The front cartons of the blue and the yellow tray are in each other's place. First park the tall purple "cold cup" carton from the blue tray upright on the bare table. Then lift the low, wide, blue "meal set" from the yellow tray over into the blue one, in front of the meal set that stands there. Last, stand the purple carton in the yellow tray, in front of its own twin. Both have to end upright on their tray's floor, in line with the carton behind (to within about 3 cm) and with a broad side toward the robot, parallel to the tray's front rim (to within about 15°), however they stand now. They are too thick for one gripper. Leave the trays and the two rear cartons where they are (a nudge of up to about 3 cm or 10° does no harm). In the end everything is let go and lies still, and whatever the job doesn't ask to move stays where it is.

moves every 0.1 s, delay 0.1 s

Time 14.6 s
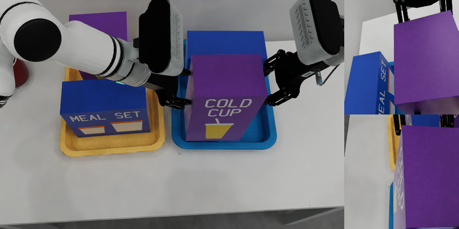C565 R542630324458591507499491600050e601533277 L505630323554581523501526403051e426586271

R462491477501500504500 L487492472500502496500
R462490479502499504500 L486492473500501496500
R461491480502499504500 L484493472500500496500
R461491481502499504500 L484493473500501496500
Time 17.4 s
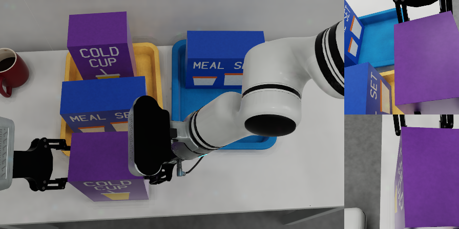C565 R488643292458591507498491600050e550522283 L451643291554581524503526404051e396589221

R479495502502499506500 L515500497500502495500
R478494501501499506500 L514500496500502496500
R478491502501499507500 L514497497500502496500
R479489502502499507500 L514495497500502496500
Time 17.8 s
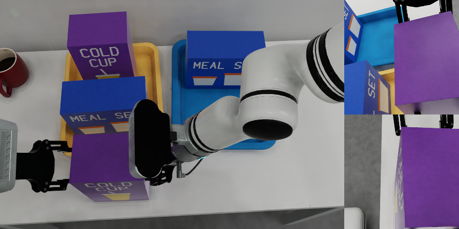C565 R488645292458591507498491600050e548523283 L451645291554581524503526404051e397590221

R479488502502499507500 L514494497500501496500
R479488502501499506500 L515494497500502496500
R479488502501499506500 L515494497500502495500
R479488503502499506500 L515493497500502495500
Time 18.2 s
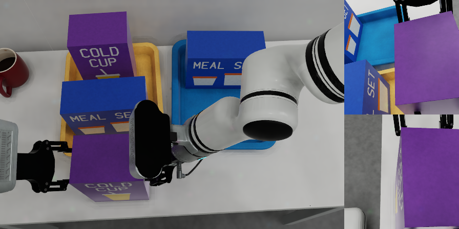C565 R488645292458591507498492600050e548523283 L451645291554581524503526403051e397590221

R479488503502499507500 L515493497500502495500
R479488502501499507500 L515493497500502496500
R480489502501499507500 L515493497500502496500
R480488503502499506500 L515492497500502496500
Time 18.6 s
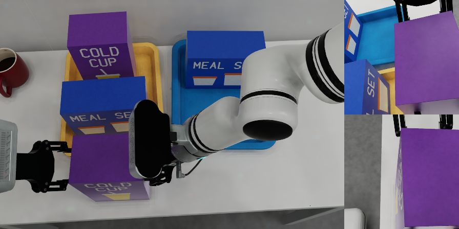C565 R488645292458590507498492600050e548523283 L451645291554581523503526403051e397590221

R479488503502499506500 L515492498501502496500
R479488502501499506500 L515493497501502496500
R479488502501499507500 L515493497500502496500
R479488503502499507500 L515493498500502495500
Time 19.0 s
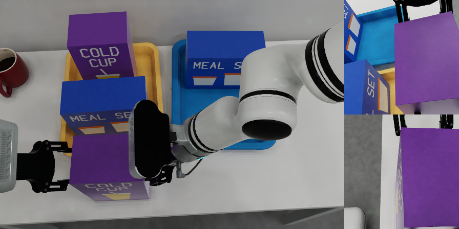C565 R488646292458591507497492600050e548523283 L451645291554581524503526403051e397590221

R479488503502499507500 L515493498501502495500
R479488502502499506500 L515493497500502496500
R479488502501499506500 L515493496500502496500
R479488501501500507500 L515493497500502496500
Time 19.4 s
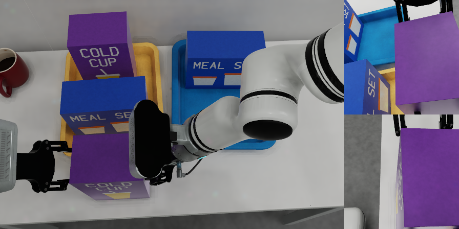C565 R488645292458591507497491600050e548523283 L451645291554581524504526403051e397590221

R479488502501500507500 L515493497501502496500
R479488502501499506500 L515493498501502496500
R479488502501499506500 L515493498500502496500
R479488503502499507500 L515493498500502495500
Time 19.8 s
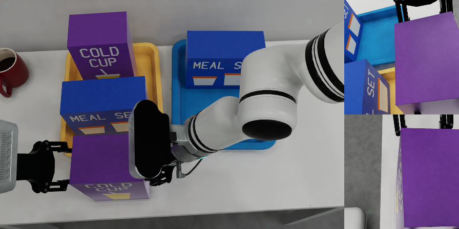C565 R488646292458591507497491600050e548523283 L451645291554581524504526403051e397590221

R479488503502499507500 L515493498500502495500
R479488502501499506500 L515492497500502495500
R480488502501499506500 L515492497500502496500
R480488502502499507500 L515492497501502496500
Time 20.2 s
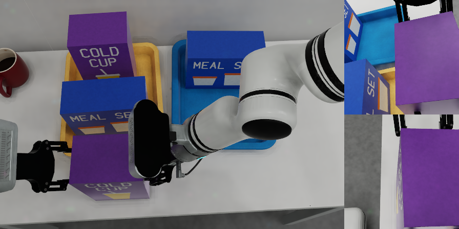C565 R488646292458591507497491600050e548523283 L451645291554581523504526403051e397590221

R480488502502499507500 L515492497501502496500
R479488502501499506500 L514493497500502496500
R478488502501500506500 L514493497500502496500
R479488503502500507500 L514493498500502496500
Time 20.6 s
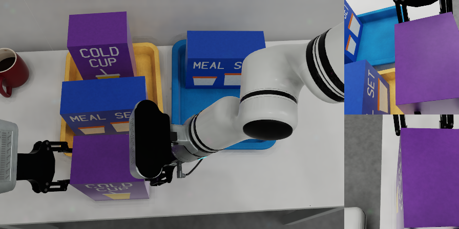C565 R488646292458591507497491600050e548523283 L451645291554581524503526403051e397590221

R479488503502499507500 L514493498501502496500
R478488502501499507500 L514493497500502496500
R478488502501499507500 L514493497500502496500
R479487503501500506500 L514493498501502496500
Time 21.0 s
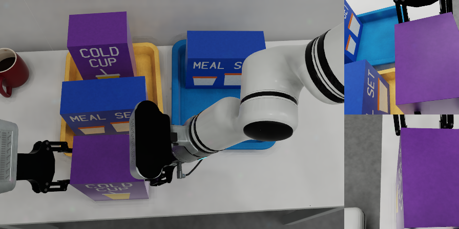C565 R488646292458591507497491600050e548523283 L451645291554581523503526403051e397590221

R479487503501500506500 L514493498501502495500
R479487503502499507500 L514493498501502495500
R479488503502499507500 L515493498500502495500
R480488503502499506500 L515493497500502496500
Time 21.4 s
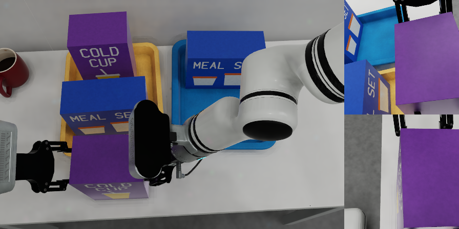C565 R488645292458590507498491600050e548523283 L451645291554581524503526404051e397590221

R480488502501499506500 L516493497500502496500
R480488502501499506500 L516493497500502496500
R480488503501499506500 L515493497500502496500
R479488503502499507500 L515493498500502496500
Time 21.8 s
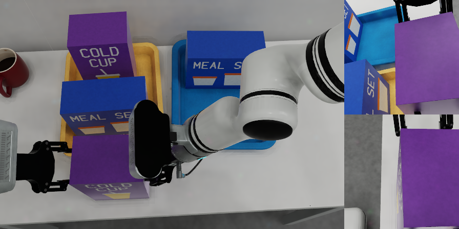C565 R488645292458591507497492600050e548523283 L451645291554581524503526403051e397590221

R485494502501500505500 L511498498500502497500
R490500501501500503500 L506503499500501498500
R497502501500500501500 L500504499500500499500
R506504498499501499500 L496504498499499500500
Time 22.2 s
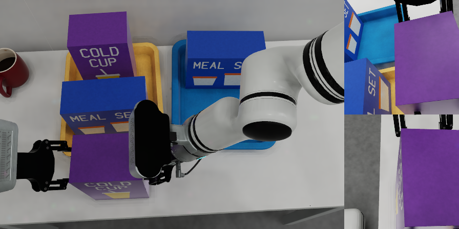C565 R487646292458590507498491600050e547524283 L451646291554581524503527404051e397590221

R515503503501500499500 L489503502500499501500
R522501510 L480502507501499502500
R517498523505500501500 L477501518502497503500
R515499533507500501500e514502504 L479501527503497504500
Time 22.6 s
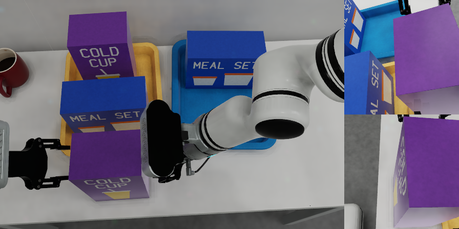C565 R493647295458590509496489599050e550524284 L446647294552581526505528404051e396589221

R509498536508499501500 L481499533504498505500
R507498538507501500500 L481499534504497505500
R506499533507500500500 L484499529504497504500
R504499533507500500500 L485499528504498504500
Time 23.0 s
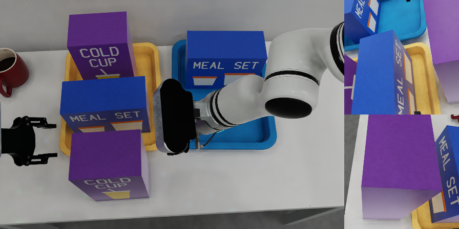C565 R496646309457589518495478597050e554525286 L438647306546583532507533406051e395588228

R504499535508499500500 L484499531504498504500
R503500532507499500500 L484498530504497504500e498491517
R503501527506500499500 L487499525503498503500e498491514
R502501523505500499500e498505502 L488499521502498503500
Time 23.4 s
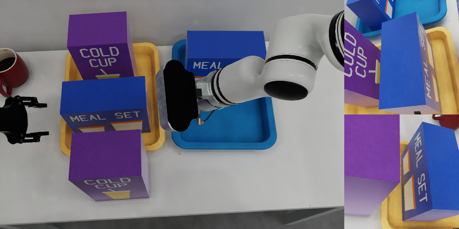C565 R496646323457586527493468594050e555528287 L432647317541583538508538408051e395586234

R500500519504500500500 L490499519502498503500
R501500515503500500500 L492499515502499502500
R502501508 L495500509
R501501507501500500500 L496500507500499501500
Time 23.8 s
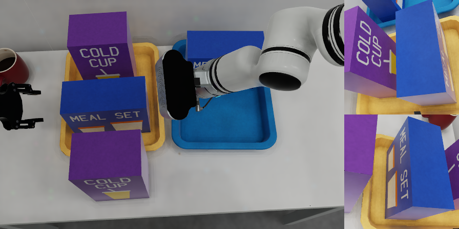C565 R496645330457585531493462592050e555530288 L428646324538583541509540409051e395585238

R502501508502500500500 L496499507501499502500
R502501508 L496500507
R500500506501500500500 L496500505
R501500507 L496500506
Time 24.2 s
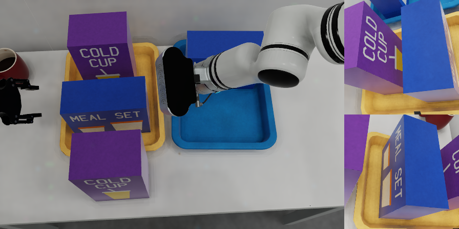C565 R496645333457584533492460591050e556531288 L427646326536583542509542409051e396584240

R503501507501501499500 L496500505501499501500
R503501507502501500500e495500499 L496500505
R500500503 L498500503
R498499500
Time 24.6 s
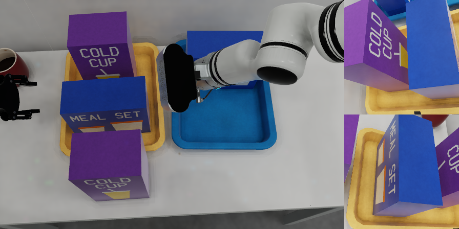C565 R497646335458583535492458590050e555532289 L425646328535583543509543410051e396584241

hold
hold
L499501499
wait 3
R500506502 L500507501
R498512503 L502512503
R495522502 L505521504500501500500
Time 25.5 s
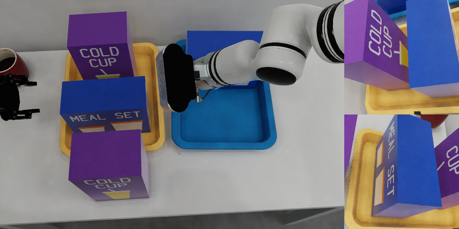C565 R496647336457583535493458590050e554533289 L425647329535583543509542410051e397585241

R493529502 L509526506
R491533500 L512530504499501499500
R490533498499500501500 L515529504
R487527497 L517523503500501498500
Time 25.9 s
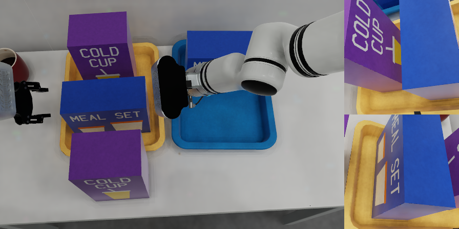C565 R493657338457583536493457590050e550542290 L428658331535583542508542410051e400589243

R486521497 L519518502
R484512497500499501500 L519510502500502498500
R485507496500499502500 L519504501500502498500
R484500498500499503500 L519498502500501497500
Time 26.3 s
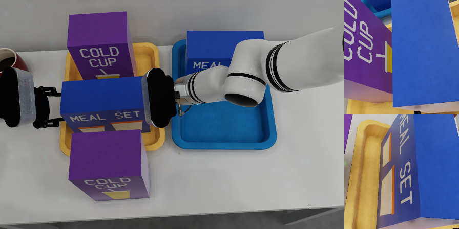C565 R488663337455582535493457590050e547549290 L434664332538583541507542409051e404592245

R482496499500499504500 L522496501501501496500
R478493498501499504500 L526494501501502495500
R476490497501498506500e490499497 L528492500501503494500
R475486496501498506500 L527488500500503494500
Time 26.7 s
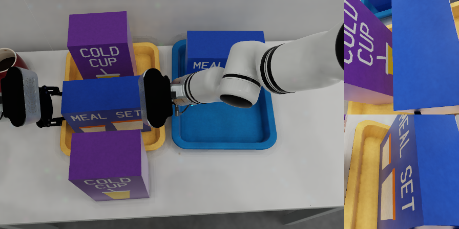C565 R487664338456583536494458590050e546550290 L435665332537583542508542410051e405593245

R475482496502496506500 L526485500500503494500
R473473497501497507500e502487500 L524476500501503494500
R472465498501497507500e507482500 L522469501501503494500
R474459499502497507500 L522463502502503494500
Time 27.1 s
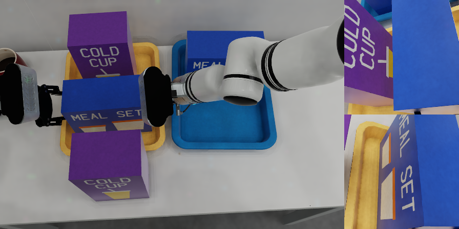C565 R488661337457583535494458591050e545547290 L435661332538583541508541409051e404591245

R476457499502497507500 L522460501502503494500
R476460500502497507500 L522463502502503495500e491486503
R477465499501498506500 L521468502501503495500e492487504
R477475499501498506500 L521477501501503495500
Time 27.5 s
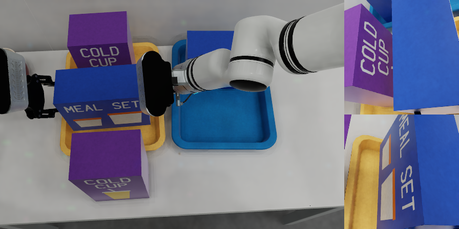C565 R487651337456582535494458590050e549539289 L435651332538583541508541409051e400587245

R478482499502498506500 L521485501502503494500
R479488498501498506500 L522490500501503494500
R476488497501497506500e498500500 L520492500501502495500
R476488498501497506500 L519492500501502495500
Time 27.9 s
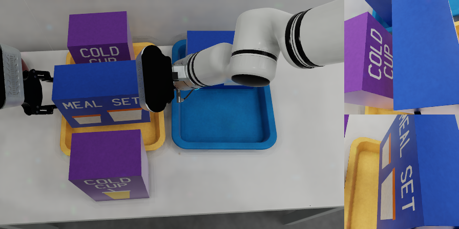C565 R488648337456582536494457590050e550537289 L436648332538583541508542409051e399585246

R476488497501498506500 L520491500501503495500
R477488498501498506500 L520491500501503495500
R476488498501497506500 L520492500501502495500
R476488498501497506500 L520492500501502495500
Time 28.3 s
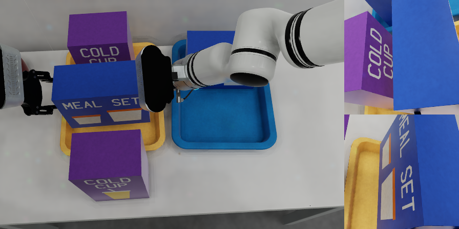C565 R487648337456583536494458590050e550537289 L435648332538583541508542409051e399585246

R477488498501498506500e494498498 L520492500501502495500
R477488497501498506500e493497498 L521491500501503495500
R477488498501498506500 L521491501501503495500
R477488498502498506500 L520491501501503495500
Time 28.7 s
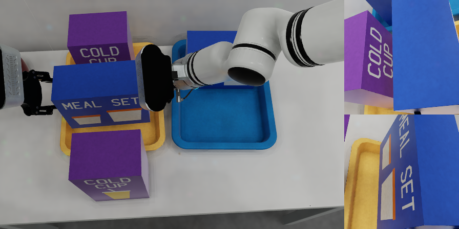C565 R487648337456583535493458591050e551537289 L435649332538583541508542409051e399586246

R477488498502498506500 L521491501501503495500
R477488498502497506500 L521491500501502495500
R477489498501497506500 L520492500501502495500
R477488498501498506500 L520491500501502495500
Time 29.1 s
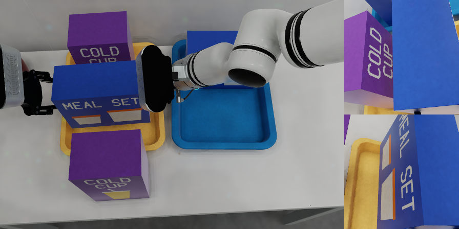C565 R487648337456582535494458590050e550537289 L435649332538583541508542409051e399585246

R477488499502498506500 L520491501501503495500
R477488499502498506500 L521491501501503495500
R477488499502498506500 L520491501501502495500
R477488499501497505500 L521491500501502495500
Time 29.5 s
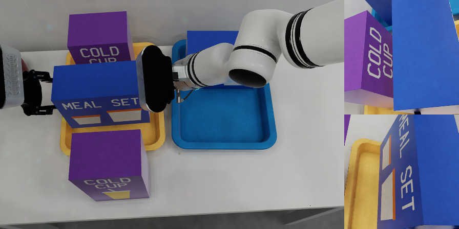C565 R487648337456582536494458590050e550537289 L435649332538583541507542409051e399585246

R477488498501498505500 L520491500501502495500
R478489498501498506500e497499499 L521491501502503495500
R477488498502498506500 L521491501502503495500
R477489499502498506500 L521491501501503495500
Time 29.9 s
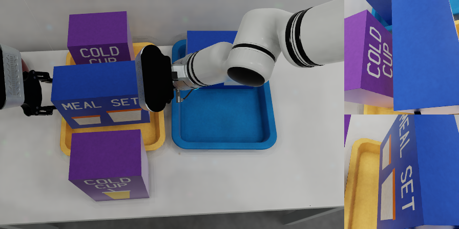C565 R487648337456583535494458590050e550537289 L435649332538583541508542409051e399585246

R477489499502498506500 L521491500501503494500
R477489499501497506500 L521491500501502494500
R478488499501497506500 L521491500501502495500
R479488499502498505500e497499499 L522491501501503495500
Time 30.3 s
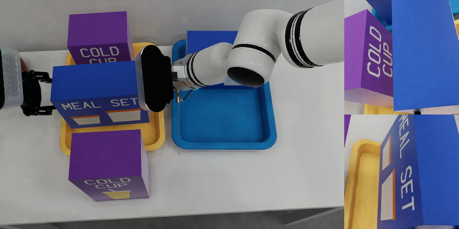C565 R487648337455582535493458591050e550537289 L435649332538583541508542409051e399586246

R478488498502498505500e493497498 L522491501501503495500
R477488498502498506500 L521491501501503495500
R477489498501498506500 L521491500501502495500
R477488499501498506500 L521491500501502495500
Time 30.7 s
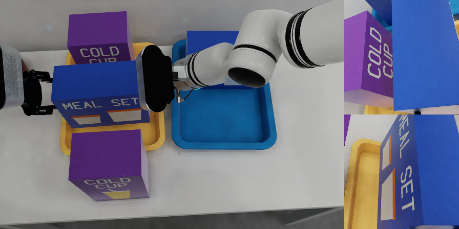C565 R487648337456582535494458590050e550537289 L435649332538583541507542409051e399585246

R477488499502498505500 L521491500501502495500
R478488499502498506500 L521491501501503494500
R476488498502497506500e499501500 L520491501501503495500
R477488499501497506500 L521491501501502495500
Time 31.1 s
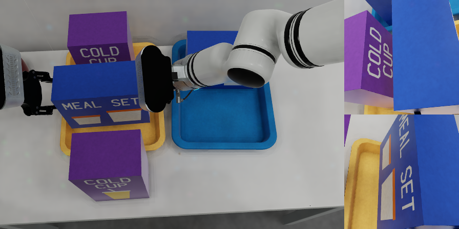C565 R487648337456582535494458590050e550536289 L435649332538583541507542409051e399586246

R489488499502498506500 L532491501501503495500
R501489499502499505500e511493500 L544490501502504495500
R511488499502499505500 L554490501502504494500
R514488501501500506500 L557489503502504495500
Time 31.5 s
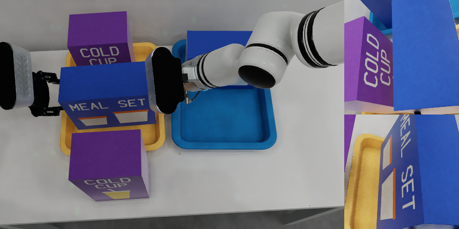C565 R492648336455582535493458590050e553535289 L440649332538583540508541409051e400586247

R512489502502499505500 L554488503502504494500
R511489502502500505500e517494499 L553487503503505494500
R514489500502500505500e519494498 L555489502503505495500
R516489501503498504500 L558489501502504495500
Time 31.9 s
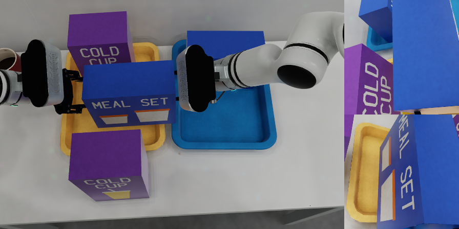C565 R505648336456582536496458591050e564534290 L453649333539583540506541409051e404588250

R516489501502499505500 L558488501502504495500
R516489501502500505500 L558488501502505495500
R517490500502500504500e530501493 L559488500502506494500e516500517
R517490500502500504500 L558488500502505494500e517499517
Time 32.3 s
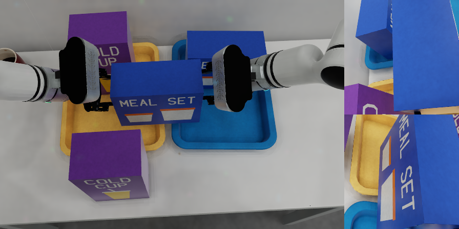C565 R519648337456582537497458591050e577534288 L467649334539583539504541409051e410590256

R517490501502500505500 L558487500502505494500
R518491501502500505500 L559487499502505494500
R519492500501500504500 L558488498501505494500
R520492500501500504500e539516478 L558489498501504494500
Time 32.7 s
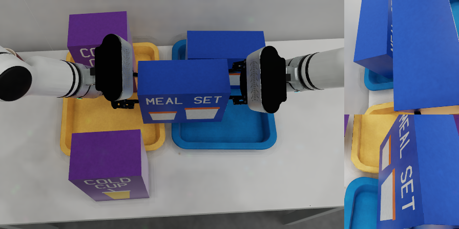C565 R533648337457582539499457590050e594538283 L481649335540583539502542409051e416590262

R518494499500501504500e537524476 L555488497501505495500
R519495499498503505500 L556487497502505494500
R523497499500501503500 L558488497501505494500
R512498497499502503500 L548489495501505494500
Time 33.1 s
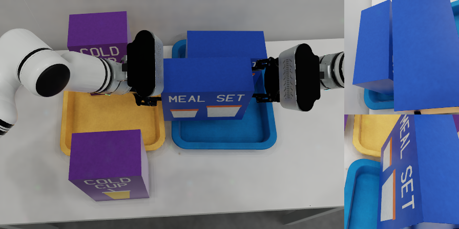C565 R545647337457582539499457590050e609547274 L493649337541583538501541409051e423590267

R507502498 L543493496502504495500
R506504499500499503500 L542500497502503495500
R505514497499500504500 L542505495501503494500
R494517497499500504500 L533508495500503495500
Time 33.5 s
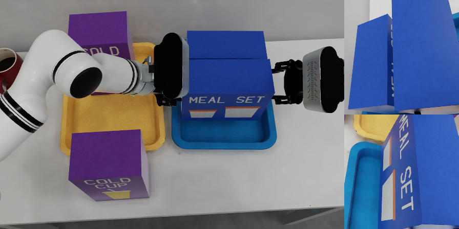C565 R555650338458582539500457590050e614551269 L503651337542582538500542409051e430591269

R487514497499500504500 L527506496501502495500
R484510499500499503500 L524503497501502495500
R483508499500498503500 L523501496501502494500e504500501
R481506498500498504500 L522499496501502495500e502499502
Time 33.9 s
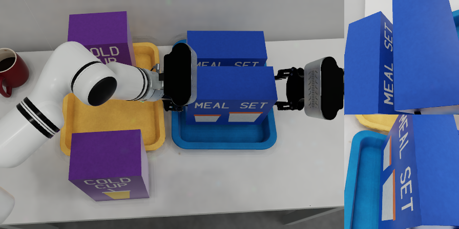C565 R558656337459582539501457591050e615557268 L506658337542583538500542409051e433593268

R481504498500499504500 L521495497501502494500
R480501499500499504500 L521493498501502494500
R481501499500498504500 L522494496501502494500
R482502498500498504500 L523495496501502494500
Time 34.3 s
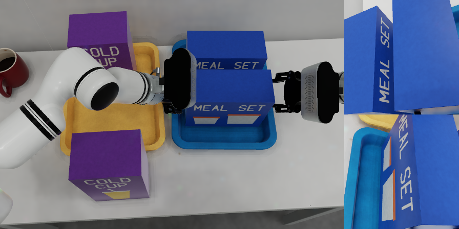C565 R558659338459582540501457590050e614559268 L505660337541583538500542409051e433593268

R481503497499499504500 L522496496501503494500
R480502498499499504500 L521495496501503494500
R481500498500498503500 L522492496500502494500
R481497498500498503500 L522490496500502494500e503497503
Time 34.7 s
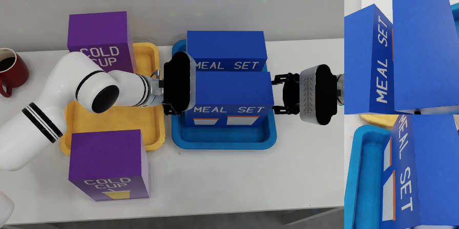C565 R558661337458582539502458591050e614561268 L505662337542582538499542409051e434593268

R481496498500498503500 L523489496501502494500
R480494500500498504500 L521488497501502495500
R480494500500498504500 L521487497501502495500
R480495499500499504500 L522487497501502495500
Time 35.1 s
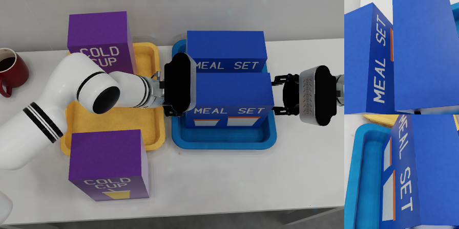C565 R558662337459582539501458591050e614561269 L506663337542583538500541409051e433593268

R480496498500499504500 L521488497501502495500
R480495499500498504500 L521488497501502494500
R480495499500498504500 L522488497501502494500
R480496498500499504500 L522488497501502494500
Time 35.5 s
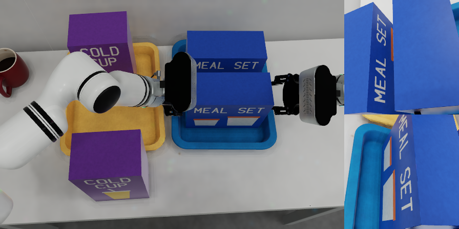C565 R558662337459582539501458591050e614561269 L506663337541583538500541409051e434593269

R481496498500499504500 L522488496501503494500
R481495498500498504500 L522488496501502494500
R480495499500498504500 L522488496501502494500
R481495499500499504500 L522488497501502494500
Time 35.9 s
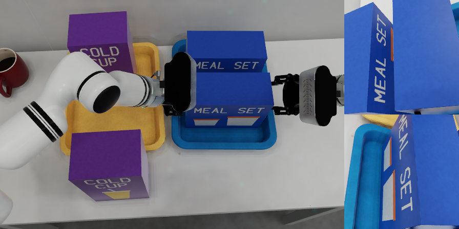C565 R558662337459582539501457590050e614561268 L505663337541583538500541409051e433593269

R481496498500499504500 L522488496501503494500
R481496498500499504500 L522488496501503494500
R481495499500498504500 L522488497501502494500
R480495499500498504500 L522488497501502494500
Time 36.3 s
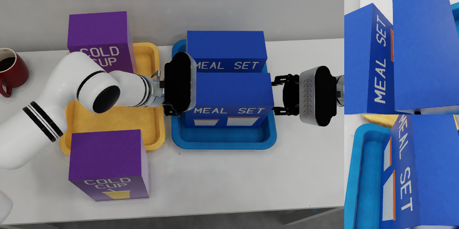C565 R558662337459582539502458591050e614561268 L506663337542583538499542409051e433593269

R480495499500499504500 L522488497501502494500
R480496498500499504500 L521488497501502495500
R480495499500498503500 L521488496501502494500
R480495499500498503500 L522488496501502494500
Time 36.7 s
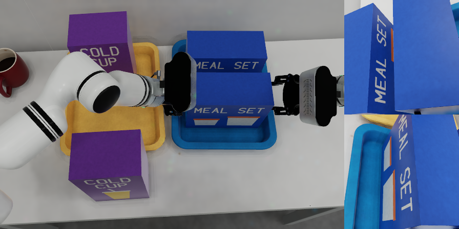C565 R558662337459582540502457590050e614562268 L506663337542583538499542409051e433593269

R480495499500498504500 L522488496501502494500
R481494499500498504500 L522488497501502494500
R481495498500499504500 L522488497501502494500
R481496498500499504500 L522488497501502494500
